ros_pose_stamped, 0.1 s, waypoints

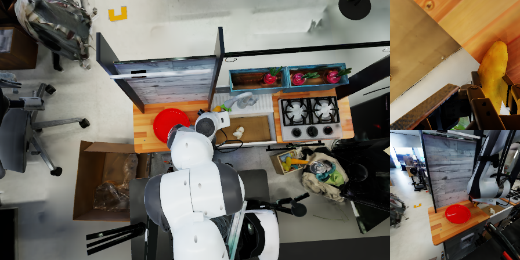R 607 -57 17, 31 -16 -94, 60 79 7, 22. Camera 385 40 1118, 14 -1 -99, -4 -100 0
pose: {position: {x: 0.6074, y: -0.0570, z: 0.0166}, orientation: {x: 0.320, y: 0.931, z: -0.024, w: 0.174}}
gripper: {position: 0.0224}

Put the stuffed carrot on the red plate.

pose: {position: {x: 0.5923, y: -0.0505, z: 0.0427}, orientation: {x: 0.321, y: 0.930, z: -0.024, w: 0.177}}
gripper: {position: 0.0001}
